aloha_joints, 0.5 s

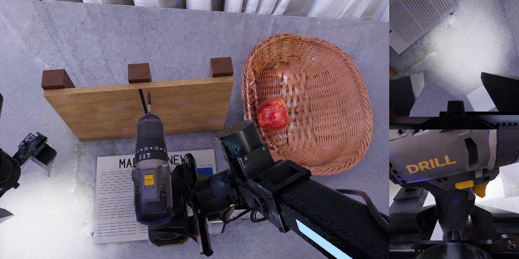R joints 29 103 53 -9 -64 143, 237 59 171, -24 90 -36, 94 13 -31, 44. L joints 7 99 69 -64 1 -50, 282 286 140, -7 0 -100, -85 53 6, 83. Camera 143 0 709, 42 -1 -91, -1 -100 1
[0.123, 1.721, 1.199, -1.121, 0.009, -0.879, 0.99, 0.500, 1.795, 0.918, -0.152, -1.116, 2.492, 0.52]

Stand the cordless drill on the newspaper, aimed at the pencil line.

[0.123, 1.721, 1.199, -1.121, 0.009, -0.879, 1.00, 0.556, 1.925, 0.819, 0.240, -1.088, 2.609, 0.00]
